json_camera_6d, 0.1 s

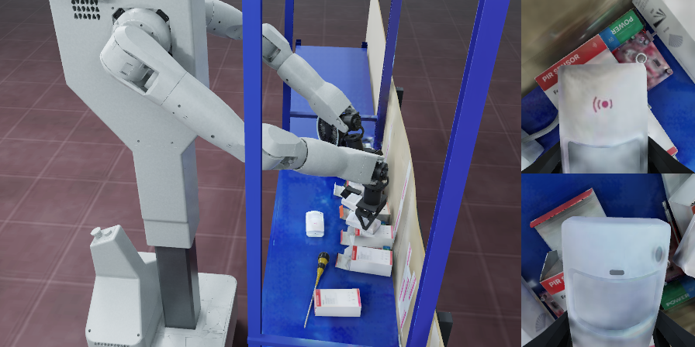R 361 161 1958, 0 83 56, 56 -46 69, 60. L 373 7 2179, 25 91 33, -69 40 -60, 60. Base. Head 0 64. Camera 1314, 0 -83 -56
{"right": {"position": [0.361, 0.161, 1.958], "rotation": [-0.827, -0.318, 0.464, 0.563, -0.463, 0.685], "gripper": 0.060}, "left": {"position": [0.373, 0.007, 2.179], "rotation": [0.675, 0.081, -0.733, -0.695, 0.403, -0.596], "gripper": 0.060}, "base": [0.000, 0.000, 0.000], "head": [0.000, 1.109]}

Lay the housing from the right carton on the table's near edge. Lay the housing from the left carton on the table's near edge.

{"right": {"position": [0.350, 0.144, 1.956], "rotation": [-0.831, -0.326, 0.451, 0.556, -0.458, 0.694], "gripper": 0.019}, "left": {"position": [0.364, -0.002, 2.169], "rotation": [0.685, 0.083, -0.724, -0.685, 0.411, -0.601], "gripper": 0.020}, "base": [0.000, 0.000, 0.000], "head": [0.000, 1.109]}
